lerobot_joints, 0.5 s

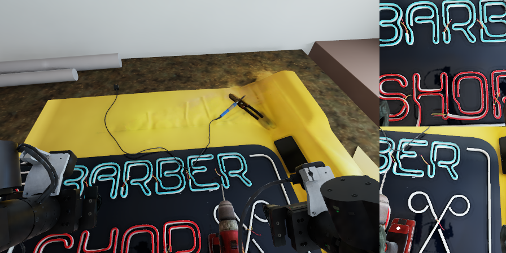R joints 25 58 79 -72 14 15, 229 -168 302, 66 4 -75, 8 -100 2, 98. L joints 12 77 99 -84 5 12, 275 272 311, 48 0 -88, -2 -100 -2, 98. Camera 115 49 706, 65 -7 -76, -10 -99 0
{"right_j1.pos": 24.9, "right_j2.pos": 57.6, "right_j3.pos": 78.7, "right_j4.pos": -72.2, "right_j5.pos": 13.9, "right_j6.pos": 14.9, "right_grip.pos": 100, "left_j1.pos": 11.7, "left_j2.pos": 77.1, "left_j3.pos": 99.0, "left_j4.pos": -84.1, "left_j5.pos": 5.4, "left_j6.pos": 12.0, "left_grip.pos": 100}

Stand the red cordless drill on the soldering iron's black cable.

{"right_j1.pos": 59.5, "right_j2.pos": 58.0, "right_j3.pos": 72.6, "right_j4.pos": -71.5, "right_j5.pos": 46.6, "right_j6.pos": 47.4, "right_grip.pos": 100, "left_j1.pos": 11.7, "left_j2.pos": 77.1, "left_j3.pos": 99.0, "left_j4.pos": -84.1, "left_j5.pos": 5.4, "left_j6.pos": 12.0, "left_grip.pos": 100}
